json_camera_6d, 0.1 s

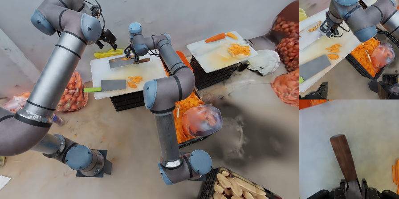R -93 -293 1217, -4 42 91, -5 91 -42, 31. L -198 -253 784, 36 44 82, 85 22 -49, 88. Camera 1441, 1 -48 -88
{"right": {"position": [-0.093, -0.293, 1.217], "rotation": [0.998, 0.060, 0.011, -0.050, 0.907, -0.417], "gripper": 0.031}, "left": {"position": [-0.198, -0.253, 0.784], "rotation": [0.391, -0.872, 0.293, 0.846, 0.215, -0.488], "gripper": 0.088}}

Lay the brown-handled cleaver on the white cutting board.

{"right": {"position": [-0.093, -0.282, 1.236], "rotation": [0.998, 0.061, 0.011, -0.051, 0.907, -0.418], "gripper": 0.000}, "left": {"position": [-0.198, -0.253, 0.784], "rotation": [0.391, -0.873, 0.292, 0.846, 0.215, -0.488], "gripper": 0.088}}
